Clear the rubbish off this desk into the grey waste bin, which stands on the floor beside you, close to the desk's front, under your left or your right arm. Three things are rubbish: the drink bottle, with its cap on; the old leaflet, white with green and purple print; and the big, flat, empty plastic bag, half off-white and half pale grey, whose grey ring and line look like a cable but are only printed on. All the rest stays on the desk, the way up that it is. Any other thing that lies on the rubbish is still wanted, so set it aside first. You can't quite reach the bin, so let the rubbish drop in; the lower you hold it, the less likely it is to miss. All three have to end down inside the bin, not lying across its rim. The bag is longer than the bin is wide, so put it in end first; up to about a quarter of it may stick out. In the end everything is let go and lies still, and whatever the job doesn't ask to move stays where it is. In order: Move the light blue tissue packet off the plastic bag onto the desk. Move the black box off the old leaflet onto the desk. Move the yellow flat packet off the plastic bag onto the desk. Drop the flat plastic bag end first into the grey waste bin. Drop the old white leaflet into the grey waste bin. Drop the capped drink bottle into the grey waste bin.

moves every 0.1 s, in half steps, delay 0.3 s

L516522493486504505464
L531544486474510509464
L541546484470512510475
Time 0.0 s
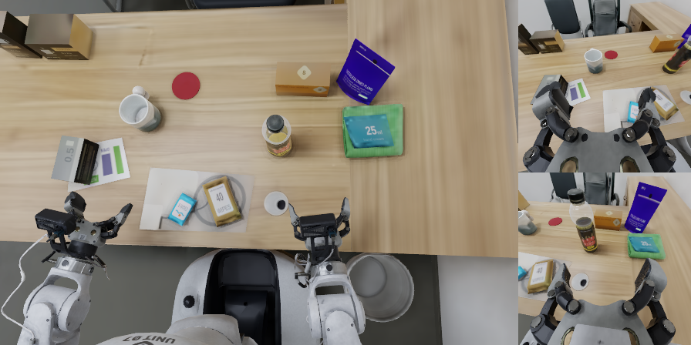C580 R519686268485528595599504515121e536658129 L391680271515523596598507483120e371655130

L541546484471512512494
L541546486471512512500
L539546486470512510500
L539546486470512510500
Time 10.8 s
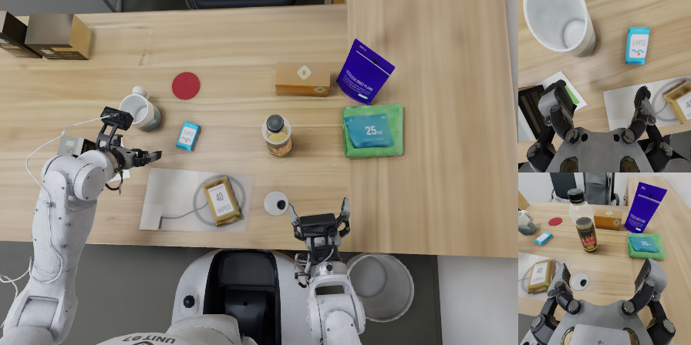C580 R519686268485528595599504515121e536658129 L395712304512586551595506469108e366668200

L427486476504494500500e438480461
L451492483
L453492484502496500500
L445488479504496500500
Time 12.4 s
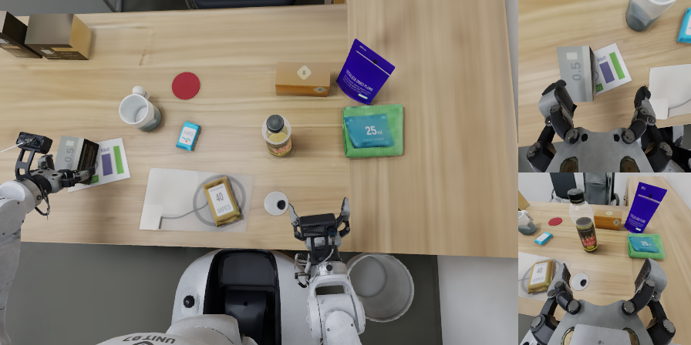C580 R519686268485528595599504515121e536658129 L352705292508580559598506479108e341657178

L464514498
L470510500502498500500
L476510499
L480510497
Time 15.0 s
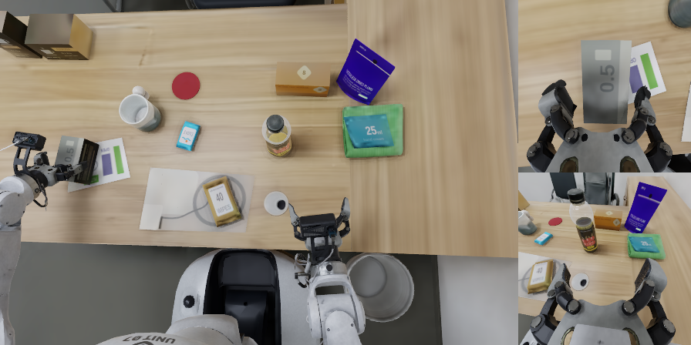C580 R519686268485528595599504515121e536658129 L337720299505579562598506484108e342658183

L502512508
L502508506500500500460
L502504502500500500460
L502502500500500500460
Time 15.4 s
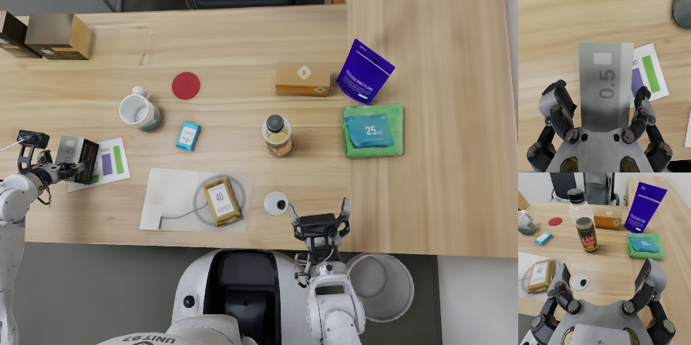C580 R519686268485528595599504515121e536658129 L337722301505579562598506484108e343659185

L500504500500500500460
L500504500500500500460
L502504498500500500460
L502502498498500500460
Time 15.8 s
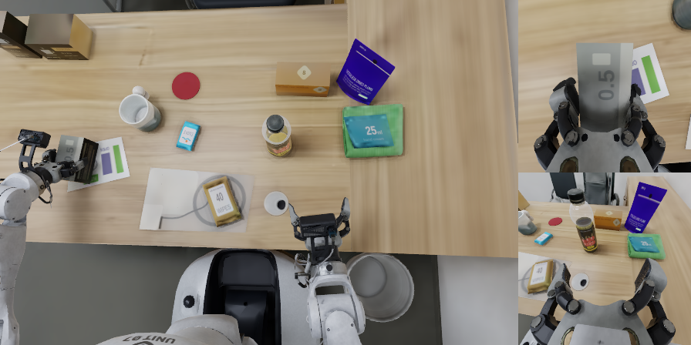C580 R519686268485528595599504515121e536658129 L337723301505578562598506484082e343659186

hold
hold
hold
hold
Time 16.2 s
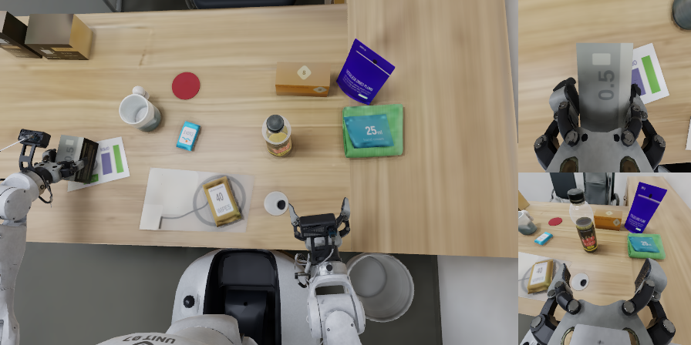C580 R519686268485528595599504515121e536658129 L337723301505578562598507484082e343659186

L488466497500496498490
L478430495
L446436503502490502490
L426464506504484502490
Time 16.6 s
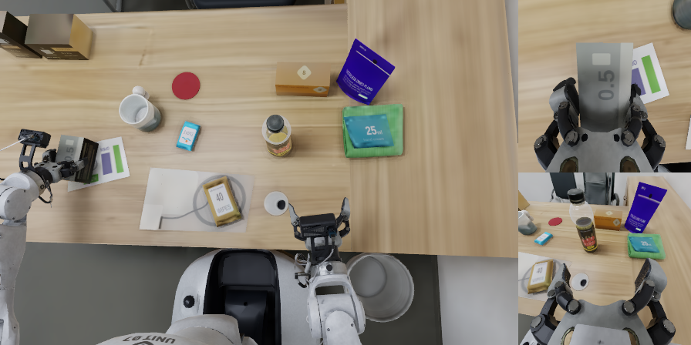C580 R519686268485528595599504515121e536658129 L338723301505579561599506484082e343659186

L428486502502484500490
L426486502502484502490
L422486504504484502490
L424488504504486500490
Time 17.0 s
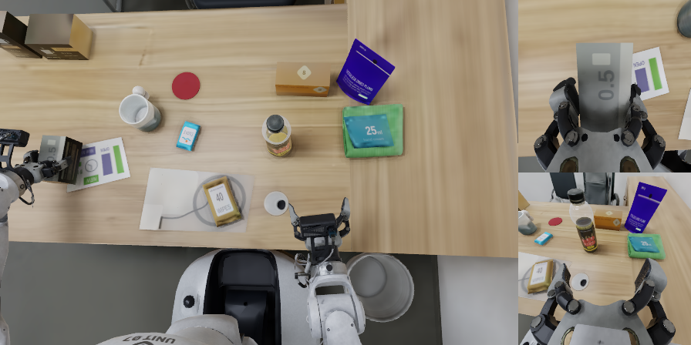C580 R519686268485528595599504515121e536658129 L328715299501580560600505491082e340656185

L424488504504486500490
L422488506504484502490
L426486506502484502490
L456486504502490502490
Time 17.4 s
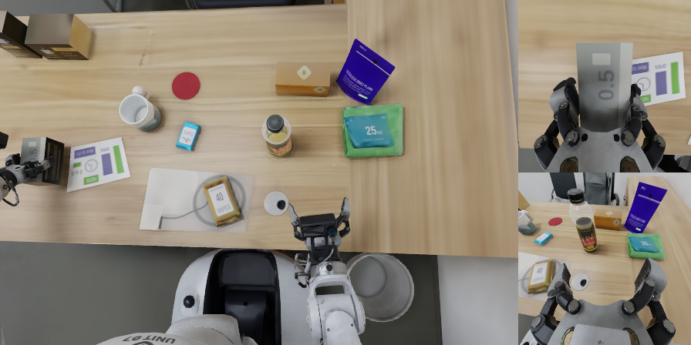C580 R519686268485528595599504515121e536658129 L314715299495580560600505502082e339655186

L470502506504492502490
L476516505502490500490
L478522503502490500490
L482514507504492500490
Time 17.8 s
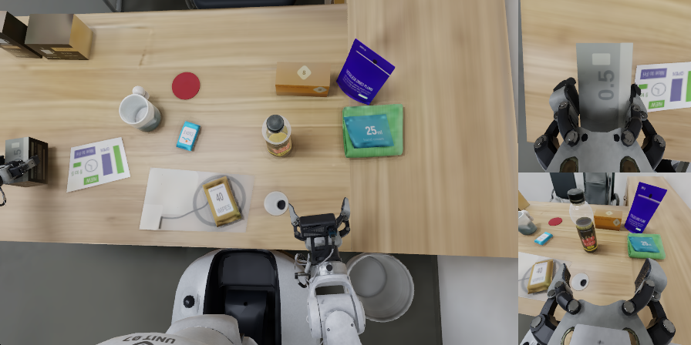C580 R519686268485528595599504515121e536658129 L303715298489579560599506510082e338653188

L484510505502492500490
L486506507502494502490
L490498509
L494500506
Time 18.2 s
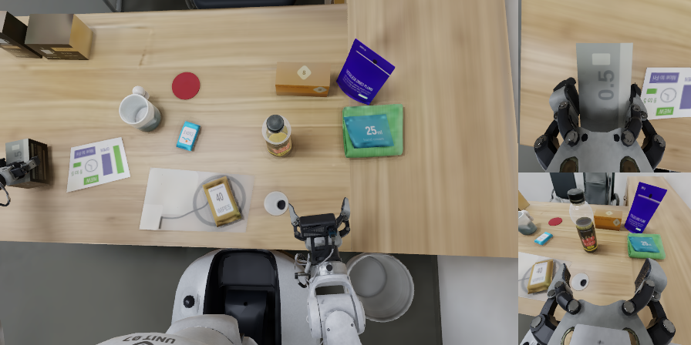C580 R519686268485528595599504515121e536658129 L299721298486579559599505516082e339654190

L496502506
L498506506
L498506508
L498500506
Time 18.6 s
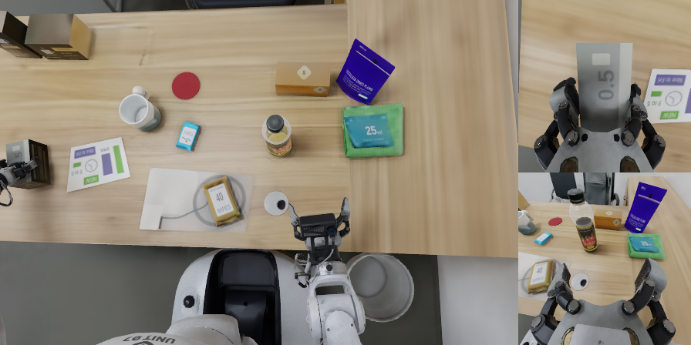C580 R519686268485528595599504515121e536658129 L298723298484579559598506518082e339654191

hold
hold
hold
L500498502500500500526
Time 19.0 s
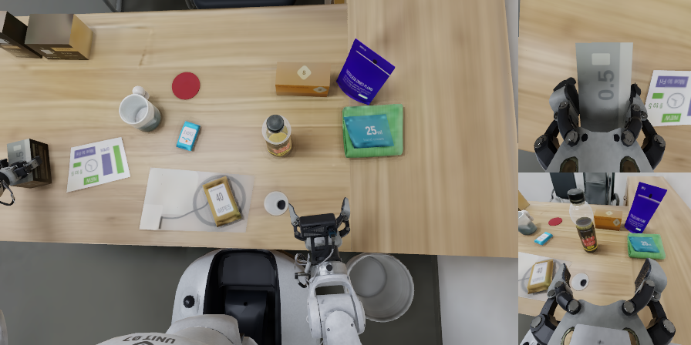C580 R519686268485528595599504515121e536658129 L298724299484579560598506519082e340655192

L500500502500500500526
L500500502500500500522
L498498500500500500506
L498496502
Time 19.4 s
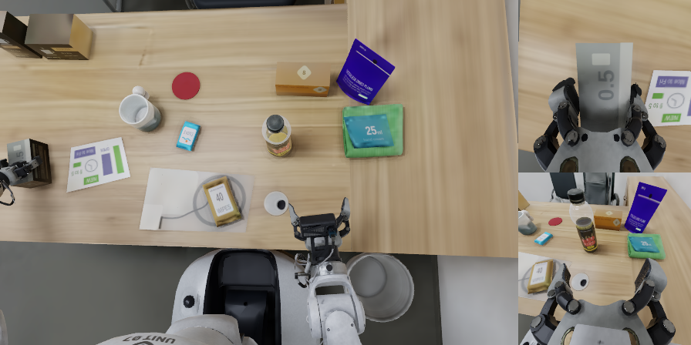C580 R519686268485528595599504515121e536658129 L298724299484579560598506518093e340655192

hold
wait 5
R472512497492498498489 L503476484
R446526495482494497489 L506450468
R428526494480490497493 L506438458
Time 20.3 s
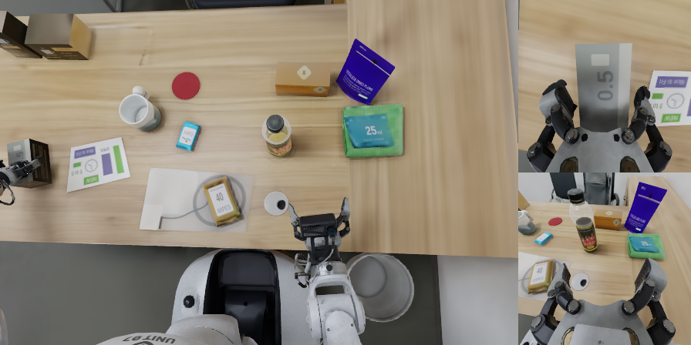C580 R519686268485528595599504515121e536658129 L298724299484579560598506518107e340654191

R454510498488494497500 L505462472
R452512499488494499500 L523474481500500500460
R442522495484494497500 L547474484498500498460
R428526494480492497500 L559468483498500500464
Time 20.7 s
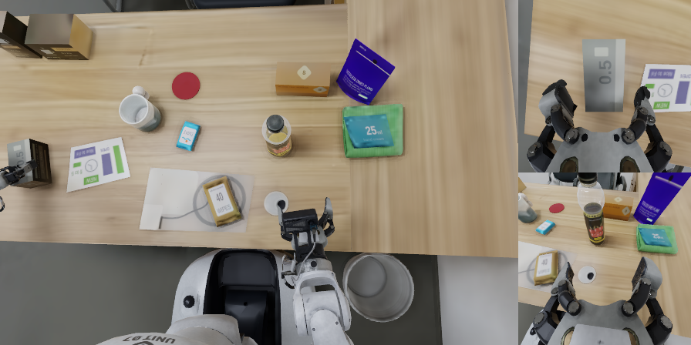C580 R510691267483539590598503518110e535661132 L299715294484579560598506519107e338654184

R454514498488496499500 L538480490498500500483
R454512500490496499500 L546492498498500500493
R444524495482494497500 L562494501496498498500
R428528496478492497500 L580494504
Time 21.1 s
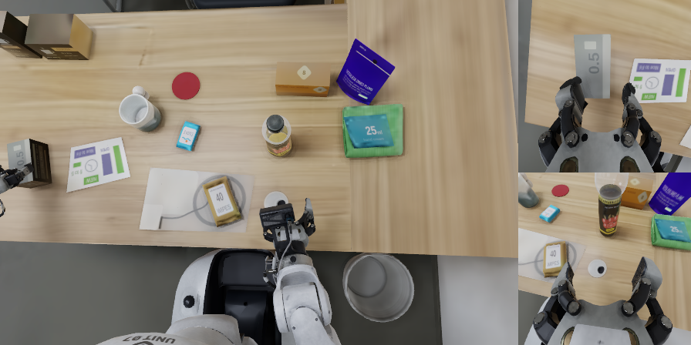C580 R499696265480550584598503521110e533666137 L307709290484579559598506519063e338654179

R454514500488496499500 L550496501
R452514501490494499500 L552502505498502500500
R444524495482494495500 L562506505494500500500
R428528496480492497500 L583504512496500498500
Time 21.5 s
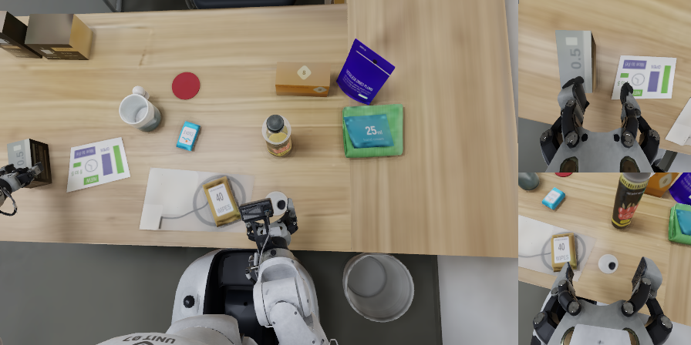C580 R488701265479560577597503524110e529671144 L317707291484581557598505520059e340656178

R452512501490496501500 L553502509
R454516498488496499500 L553508513498502498500
R444524495482494495500 L559514515496500498500
R428526496478492497500 L577518520496500498500
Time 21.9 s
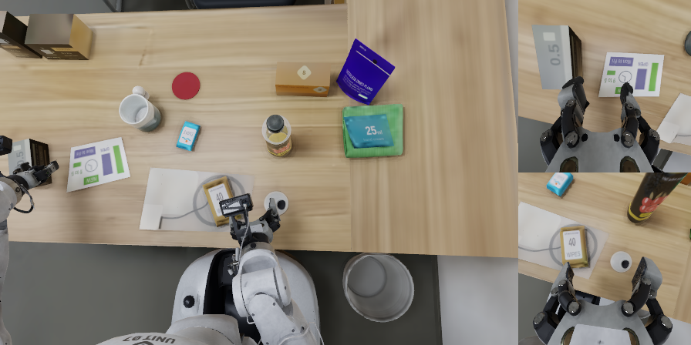C580 R478706264477569569596504528110e522676151 L329708292484582555598506520059e342658180

R454514500488494499500 L551512513
R454514500488494499500 L551512515498500498500
R444526495482494495500 L557518519
R426528494480492495500 L575526522496500498500e518508535
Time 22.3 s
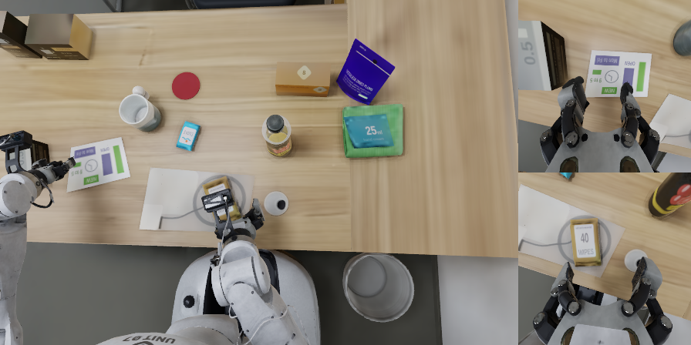C580 R467711262477578558595505531110e515679158 L339711294484584552598506521059e345661184

R452514499488494499500e447500519 L549518513e505500524
R482502501e466496498 L543520516498502498500
L549528519498500498500
L563534519496498498500
